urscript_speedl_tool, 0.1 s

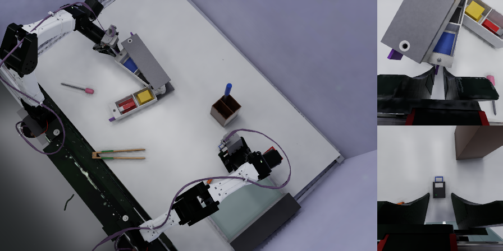R 156 1322 206, -42 69 58, 80 -2 60, 58. L -288 1289 605, 71 61 -36, -44 0 -90, 20. Camera 1356, 0 97 23, 100 0 0

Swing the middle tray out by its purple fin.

speedl(in_tool([0.000, 0.000, 0.000, 0.00, 0.00, 0.00]), a=5) # right
rq_move(83) # right
speedl(in_tool([-0.007, 0.100, -0.014, 0.18, -0.04, -0.15]), a=5) # left
rq_move(196) # left
